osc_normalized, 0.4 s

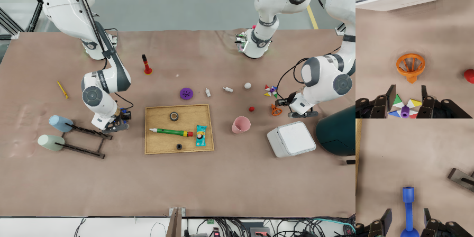R 530 -296 70, -8 -5 -100, 27 -96 2, 51. L 436 582 80, -24 -2 -97, 8 -100 0, 40. Camera 829 28 933, -34 -2 -94, 0 100 -2

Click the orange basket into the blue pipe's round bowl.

[0.003, -0.001, 0.004, 0.000, 0.000, 0.000, -0.17, -0.009, -0.008, 0.010, 0.000, 0.000, 0.000, 0.06]
